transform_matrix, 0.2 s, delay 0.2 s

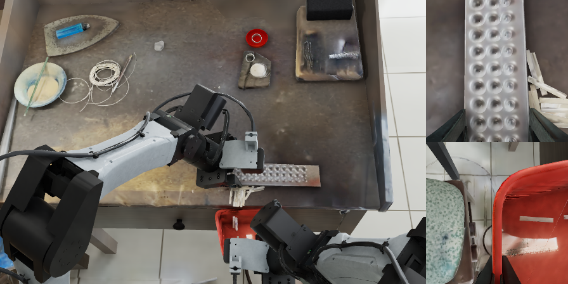R 182 -18 -41, 10 48 -87, 99 1 12, 5. L 348 20 16, 4 -50 -87, -100 3 -6, 48. Camera -1 -23 859, 44 10 -89, 4 -100 -9
right matrix: -0.063 0.993 0.098 0.182 0.879 0.009 0.477 -0.018 0.473 0.116 -0.874 -0.041; gripper: 0.005
left matrix: -0.049 -0.998 0.035 0.348 -0.866 0.025 -0.499 0.020 0.497 -0.055 -0.866 0.016; gripper: 0.048

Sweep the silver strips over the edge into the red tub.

right matrix: -0.071 0.989 0.131 0.190 0.875 -0.001 0.484 -0.015 0.478 0.149 -0.865 -0.035; gripper: 0.000
left matrix: -0.028 -0.999 0.043 0.330 -0.877 0.004 -0.480 0.020 0.479 -0.051 -0.876 0.014; gripper: 0.004
